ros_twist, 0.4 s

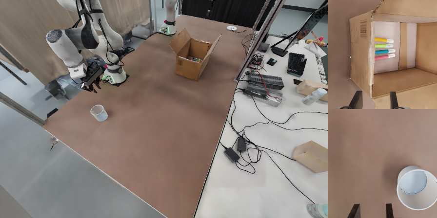R 178 -852 242, 3 8 -100, 6 -99 -8, 33. L 525 222 385, 1 -53 -85, 2 -85 53, 34. Camera 846 -1152 849, -29 50 -82, 87 49 -1

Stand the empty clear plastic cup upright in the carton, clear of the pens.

right_twist: {linear: {x: -0.052, y: -0.051, z: -0.005}, angular: {x: -0.04, y: 0.01, z: -0.15}}
right_gripper: {position: 0.033}
left_twist: {linear: {x: 0.000, y: 0.000, z: 0.000}, angular: {x: 0.00, y: 0.00, z: 0.00}}
left_gripper: {position: 0.035}
